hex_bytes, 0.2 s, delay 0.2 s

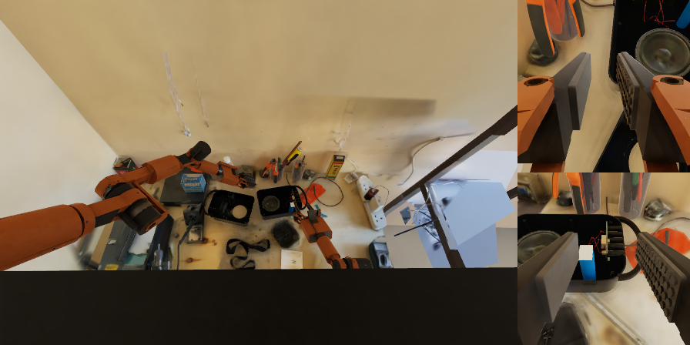R 179 856 396, -15 53 83, 98 0 18, 43. L -34 874 528, 65 74 18, 28 0 -96, 20. Base. Camera 1005, 0 83 55, 100 0 0

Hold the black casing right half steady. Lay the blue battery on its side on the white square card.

7EB7C580681981C7F062A81080282A7E2802820B38800800800
